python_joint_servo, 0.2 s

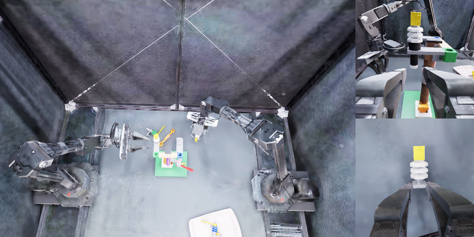R joints -46 31 -7 -165 -75 57, 285 -115 51, -26 7 -96, 30 95 -2, 18. L joints 52 -8 62 -122 67 147, 153 133 217, 0 -100 -2, -100 0 5, 24. Camera -214 17 1256, 43 -1 -90, 2 -100 3
right.servo_j([-0.804, 0.544, -0.125, -2.887, -1.301, 0.998])
right.gripper.move(0.018)
left.servo_j([0.907, -0.145, 1.085, -2.131, 1.168, 2.570])
left.gripper.move(0.024)

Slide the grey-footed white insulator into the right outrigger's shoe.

right.servo_j([-0.806, 0.533, -0.139, -2.887, -1.308, 1.001])
right.gripper.move(0.000)
left.gripper.move(0.023)
